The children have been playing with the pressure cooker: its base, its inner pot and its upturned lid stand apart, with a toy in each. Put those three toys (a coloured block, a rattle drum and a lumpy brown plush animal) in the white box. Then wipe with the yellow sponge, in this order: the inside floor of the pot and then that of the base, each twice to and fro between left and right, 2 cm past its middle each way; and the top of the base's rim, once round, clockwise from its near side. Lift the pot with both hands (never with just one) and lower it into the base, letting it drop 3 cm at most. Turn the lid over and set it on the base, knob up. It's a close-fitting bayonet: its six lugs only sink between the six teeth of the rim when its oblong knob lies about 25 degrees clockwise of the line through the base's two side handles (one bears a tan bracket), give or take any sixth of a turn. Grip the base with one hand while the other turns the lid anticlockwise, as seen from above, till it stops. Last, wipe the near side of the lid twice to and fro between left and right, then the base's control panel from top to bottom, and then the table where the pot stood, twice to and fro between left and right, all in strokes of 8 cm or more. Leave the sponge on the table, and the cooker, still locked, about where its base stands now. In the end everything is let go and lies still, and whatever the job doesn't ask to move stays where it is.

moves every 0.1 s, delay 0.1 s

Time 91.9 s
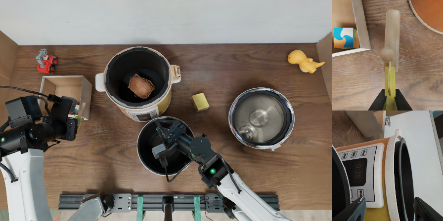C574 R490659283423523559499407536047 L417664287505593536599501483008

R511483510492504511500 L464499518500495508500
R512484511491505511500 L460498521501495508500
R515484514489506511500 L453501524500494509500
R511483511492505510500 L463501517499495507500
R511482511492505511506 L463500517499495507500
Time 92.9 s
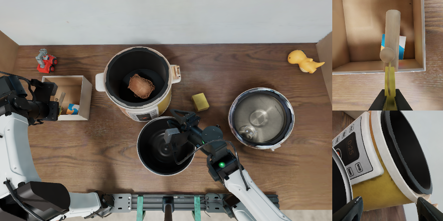C574 R501659292429529564521421558052 L393672301492596528599510494008

R517488514489507511500 L451503521500494509500
R511486511493505510500 L462502514499496508500
R512487512492506511506 L462503514500496508500
R515490514489507511506 L458502516500495509500
R517490516488508511500 L456503517500495509500
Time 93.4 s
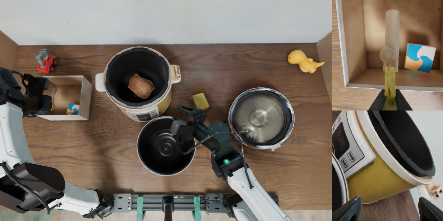C574 R507660296432532566533432566056 L381676307485595526599516498008

R520493518487510512500 L460512512498494508500
R523497519485512513500 L464515510498494507500
R525502520483513513507 L477524506496495505500
R524502520484513513507 L487531502494496503500
R518499516488510511500 L493527499494496502500
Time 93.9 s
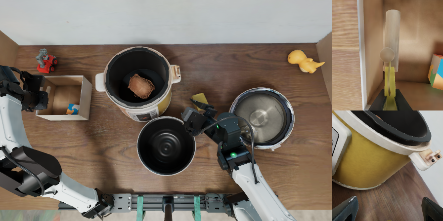C574 R517663302440539570550450571063 L371684312480595522598520502008

R520503516488512511500 L496532497493496502500
R525508518486515511500 L496536497493496502500
R529514520484518511507 L497540498492497502500
R531517520484520511507 L498541498492497502500
R529521517485522511507 L498538499493497502500
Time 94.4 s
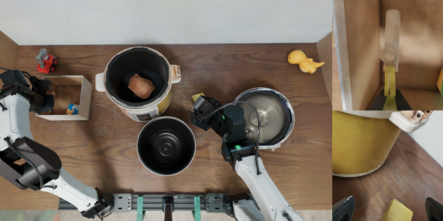C574 R527670307448547571567471568069 L370697312479597515598521503008

R529525515484522510500 L498535499493497502500
R527530511484523509505 L500525501496499501500
R527535508484523509500 L502516504498501501500
R524534505485522508505 L501508503
R524535503486522507500 L500506503
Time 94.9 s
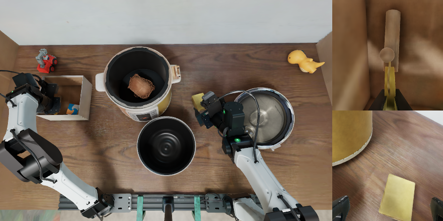C574 R536682311462558572584491553078 L371706312479597510598521503008

R521530502488519506500 L500506501499500501522
R519526502490517505500 L500505501499500501522
R510513505495510504500 L500505501499500501512
R501503508498504503500 L500505501
R499498508500502502500 L500490501502502500500
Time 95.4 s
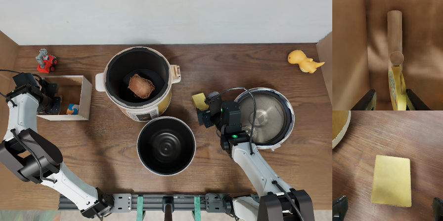C574 R541692312470566569592502538080 L371706312479597510598521502029

R499495508 L499474501506503500500
R500493508502502502500 L499467501508503500500
R501493508502502502500 L499452501511504500500
R502493508502502501500 L499440502514504501500
R501493508502502501500 L497439500514503501500
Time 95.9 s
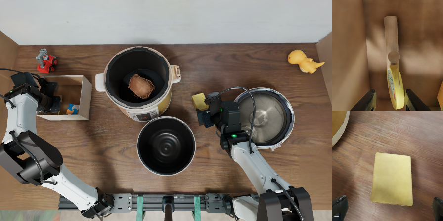C574 R541693312471567569593503537080 L372701313480597515598520500029

R501494507 L498440496513502501507
R501497505 L499443493512502501507
R501498503 L500440493513501502500
R500499502 L499451494511501502500
L501451491511501502518
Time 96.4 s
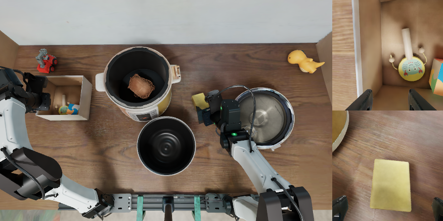C574 R541691313470565570593503536081 L372683313479594528598522500035

L503451488511501501518
L504445485512501502508
L502452488510500502500
L503451489511500503518
L502454490511500503518
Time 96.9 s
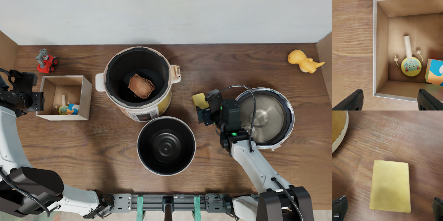C574 R541691314471565570593503536081 L374669310477589538597524502057

L501452490512500503509
L501454490511500503500
L501460491510500502500
L500469493507500501500
L500470492506500501518
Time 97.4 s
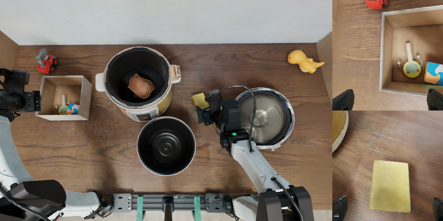C574 R541691314471565570593503536081 L375659309475585546596526504069

L500469491506499502518
L500465492507499502509
L500463492507498503500
L499463492508498503500
L499464492508498503500
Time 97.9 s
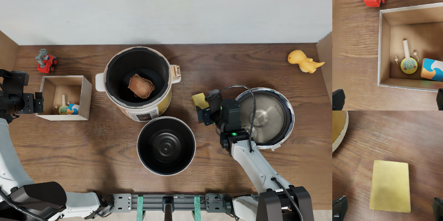C574 R541691314471565570593503536081 L377657307476586545597525504087

L500465491507498502500
L499468492507498502500
L497470495507498502500
L497472495507498502500
L497473495507498502500
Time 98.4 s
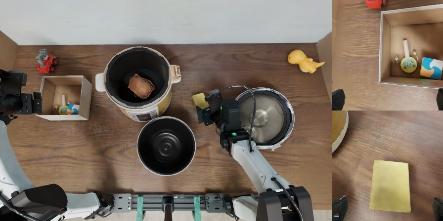C574 R541691314471565570593503536081 L377654306475585546597526504087

L497474495506498502500
L497474495506498502500
L498477496506498502500
L500485498504499501500
L500495500
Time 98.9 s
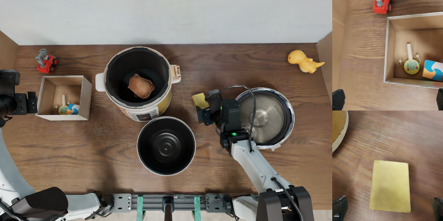C574 R541691314471565570593503536081 L376648305473583550596527507087

hold
L499504500
L499504500
L499504500
L500504501
L500504501
L500504501
L500504501
L500504501
L500503500
L501503502
L505504505499499498500
L512504509500498496500
L519502515501496495500
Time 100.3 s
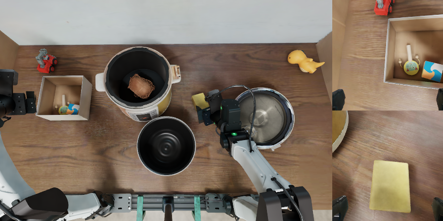C574 R541691314471565570593503536081 L377648305474583550596526508087

L529500521501494494500
L536499524501492494500
L540500525501490493500
L544501525502487492500
L547501525502485491500
